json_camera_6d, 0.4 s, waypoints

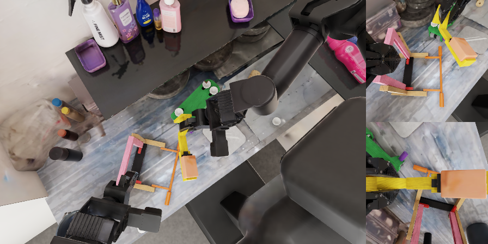R 8 24 792, -48 24 84, -87 -3 -49, 24. L -161 172 679, 8 -20 98, -19 96 22, 0. Camera 950, 0 -22 -98
{"right": {"position": [0.008, 0.024, 0.792], "rotation": [0.095, 0.970, -0.223, -0.870, -0.028, -0.493], "gripper": 0.024}, "left": {"position": [-0.161, 0.172, 0.679], "rotation": [0.978, 0.204, -0.041, -0.190, 0.958, 0.216], "gripper": 0.000}}

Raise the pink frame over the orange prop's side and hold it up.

{"right": {"position": [-0.037, 0.053, 0.766], "rotation": [0.286, 0.956, -0.060, -0.743, 0.182, -0.644], "gripper": 0.000}, "left": {"position": [-0.161, 0.172, 0.680], "rotation": [0.978, 0.203, -0.044, -0.189, 0.956, 0.223], "gripper": 0.000}}
